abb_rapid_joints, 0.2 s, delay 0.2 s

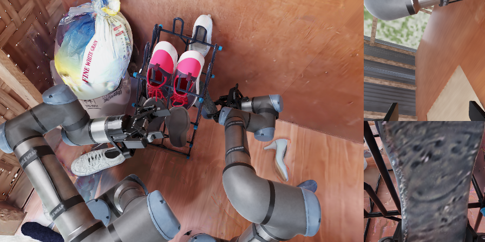R joints -86 -112 -101 -56 140 -83, 585 -99 191, -3 77 -64, 100 -2 -8, 69. L joints -36 -68 -110 -218 45 4, 272 38 611, 24 -88 42, 93 8 -36, 87. Camera 3 -14 1227, 42 2 -91, 28 -95 11
T_ROB_R: MoveAbsJ [-86.3,-111.5,-100.8,-56.5,140.0,-82.5], vmax, fine, tool0;
T_ROB_R: g_MoveTo 69.5;
T_ROB_L: MoveAbsJ [-35.6,-67.9,-110.2,-218.0,45.3,3.6], vmax, fine, tool0;
T_ROB_L: g_MoveTo 86.7;

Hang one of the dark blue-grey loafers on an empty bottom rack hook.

T_ROB_R: MoveAbsJ [-88.6,-116.0,-106.3,-43.9,147.6,-81.4], vmax, fine, tool0;
T_ROB_R: g_MoveTo 29.1;
T_ROB_L: g_MoveTo 87.6;
